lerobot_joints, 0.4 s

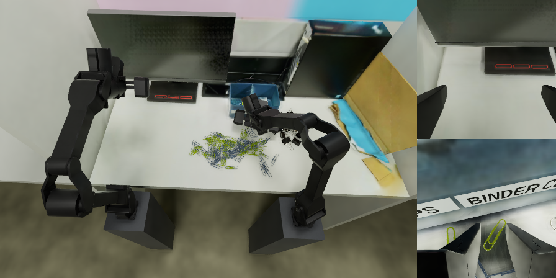R joints 28 107 58 -11 24 34, 401 -173 15, 59 -14 -79, -22 -98 0, 23. L joints 0 70 73 -45 -1 1, 353 313 263, 74 2 -67, 1 -100 -2, 86. Camera -181 14 830, 51 2 -86, 4 -100 0
{"right_j1.pos": 28.2, "right_j2.pos": 107.4, "right_j3.pos": 58.3, "right_j4.pos": -10.6, "right_j5.pos": 23.8, "right_j6.pos": 34.3, "right_grip.pos": 26, "left_j1.pos": 0.2, "left_j2.pos": 70.4, "left_j3.pos": 73.2, "left_j4.pos": -44.6, "left_j5.pos": -0.7, "left_j6.pos": 0.5, "left_grip.pos": 100}

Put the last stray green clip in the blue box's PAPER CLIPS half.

{"right_j1.pos": 28.2, "right_j2.pos": 107.6, "right_j3.pos": 58.0, "right_j4.pos": -10.2, "right_j5.pos": 23.7, "right_j6.pos": 34.3, "right_grip.pos": 0, "left_j1.pos": 0.2, "left_j2.pos": 70.4, "left_j3.pos": 73.2, "left_j4.pos": -44.6, "left_j5.pos": -0.7, "left_j6.pos": 0.5, "left_grip.pos": 100}
